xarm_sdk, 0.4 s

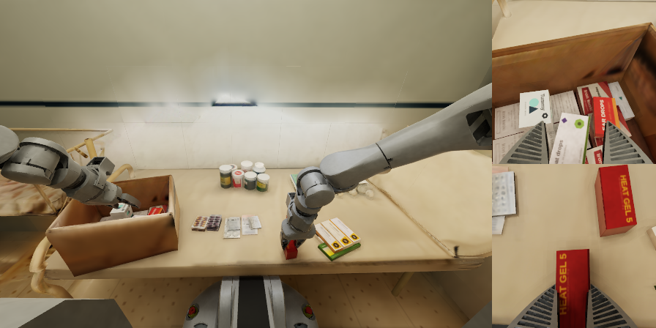R 215 -143 32, 26 1 -97, 7 -100 1, 35. L 287 463 162, 56 2 -83, 3 -100 0, 73. Base. Camera -243 23 604, 89 0 -45, 0 -100 0
right.set_servo_cartesian([214.7, -142.8, 31.6, 179.6, -14.9, 4.4])
right.set_gripper_position(245)
left.set_servo_cartesian([286.7, 463.4, 162.0, 179.9, -34.3, 1.8])
left.set_gripper_position(515)
base.move(0.0, 0.0, 0.0)

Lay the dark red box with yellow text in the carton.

right.set_servo_cartesian([219.3, -132.9, 98.9, 180.2, -17.5, 10.2])
right.set_gripper_position(223)
left.set_servo_cartesian([273.7, 453.9, 241.5, 180.6, -37.5, -6.1])
left.set_gripper_position(526)
base.move(-0.2, 0.0, 0.0)
